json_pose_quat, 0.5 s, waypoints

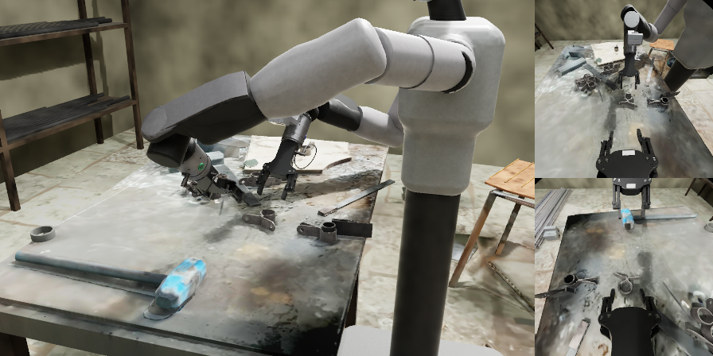R 368 122 69, 14 72 -68, 98 -18 1, 57. L 415 320 136, -8 -70 -71, -99 11 0, 56. Camera 37 1234 565, 27 -89 -37, -96 -29 -1
{"right": {"position": [0.368, 0.122, 0.069], "rotation": [0.254, -0.703, -0.588, -0.309], "gripper": 0.057}, "left": {"position": [0.415, 0.320, 0.136], "rotation": [0.284, 0.617, -0.688, 0.255], "gripper": 0.056}}

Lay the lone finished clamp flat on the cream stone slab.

{"right": {"position": [0.371, 0.149, 0.019], "rotation": [0.256, -0.703, -0.588, -0.308], "gripper": 0.056}, "left": {"rotation": [0.284, 0.617, -0.688, 0.254]}}
